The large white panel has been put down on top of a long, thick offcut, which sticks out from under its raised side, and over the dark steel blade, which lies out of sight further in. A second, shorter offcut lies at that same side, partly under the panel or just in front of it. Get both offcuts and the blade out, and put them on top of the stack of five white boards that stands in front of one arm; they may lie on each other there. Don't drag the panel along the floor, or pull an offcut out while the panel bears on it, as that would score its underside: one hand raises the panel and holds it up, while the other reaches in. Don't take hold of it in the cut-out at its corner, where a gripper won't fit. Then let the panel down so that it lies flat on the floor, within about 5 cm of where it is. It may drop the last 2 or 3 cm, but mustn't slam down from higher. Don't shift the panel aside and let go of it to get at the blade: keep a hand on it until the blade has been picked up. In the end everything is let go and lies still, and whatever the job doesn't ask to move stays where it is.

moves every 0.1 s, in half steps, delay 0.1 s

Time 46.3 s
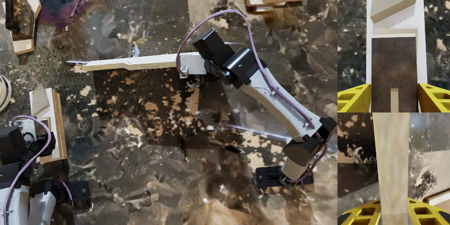C578 R527710337483588544494454589017 L393740283492586551598499518047

L500496502
hold
hold
R499500494510502503504 L498498502500500502524
R495502488522502506500 L498498502500500502524
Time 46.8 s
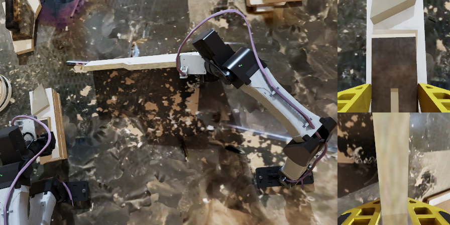C578 R527710337483588544494454589017 L393740283492586551598499518049

R498512474532504507500 L498484502510500503521
R497514468538506507500 L498470498518500505500
R497520462542506508500 L492448497525498508500
R497522462542506508500 L488436497527496510500
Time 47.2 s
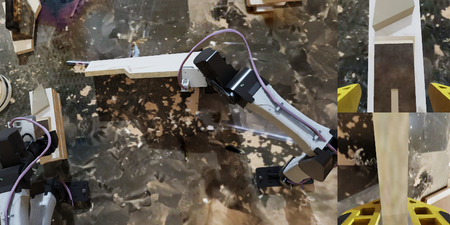C578 R528715329480581556495442581017 L393735284490580559598500517070

R497526462544508508500 L486428495527494510500
R497528462544508508490 L482426495527494512500
R499530464542508508490 L481428490525492512500
R499530468539508509504 L479430490525492514500
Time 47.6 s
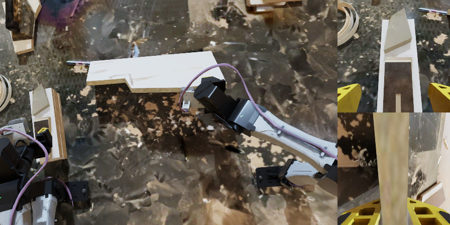C578 R529723319480569570495428570017 L391722284484566573598502520070

R498528472537506509500 L485454493515496509500
R500528474535506509490 L491478493505498506500
R500522482533506509490 L496494498
R499518486533506509490
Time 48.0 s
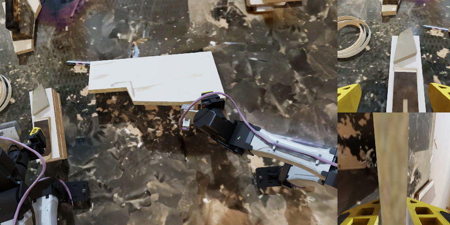C578 R529732312479558579496419559018 L389717283479560577597504523070

R499516488529506508490
R499514490530506506490
R499512492526506506490
R499512492525506508490
